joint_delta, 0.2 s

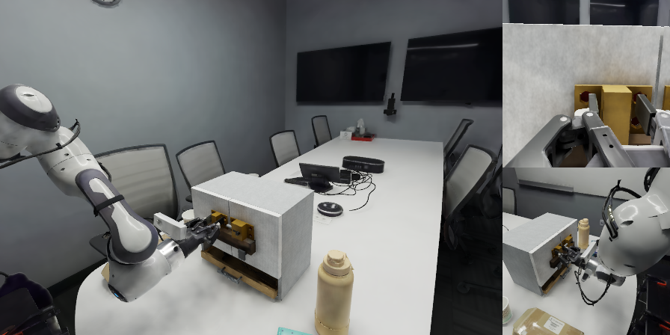R joints 45 66 -39 -131 -147 92 32, 635 -87 245, 98 -13 15, -13 -99 0, 43. Camera 64 -586 664, 81 50 -30, 51 -86 -3

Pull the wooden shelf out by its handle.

R502496500496497504501507
